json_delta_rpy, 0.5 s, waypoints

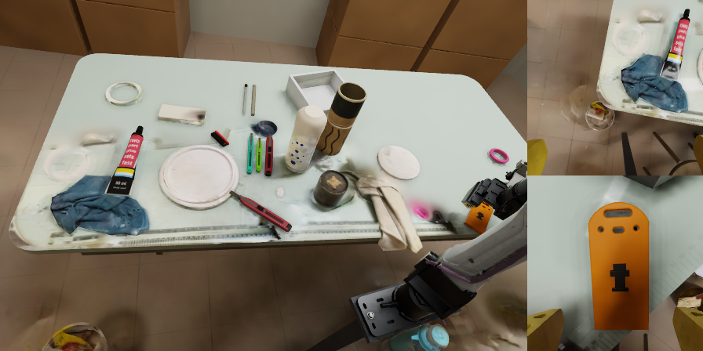R 122 -586 44, 17 -23 -96, -84 -54 -2, 71. L 277 346 323, 50 2 -86, 1 -100 -1, 94. Camera -54 94 609, 54 -28 -79, -29 -95 13

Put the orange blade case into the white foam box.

{"right": {"position": {"x": 9.2, "y": -21.5, "z": -39.6}, "rotation": {"roll": -2.4, "pitch": -0.8, "yaw": 0.4}, "grip": 0.75}, "left": {"position": {"x": 0.0, "y": 0.0, "z": 0.1}}}
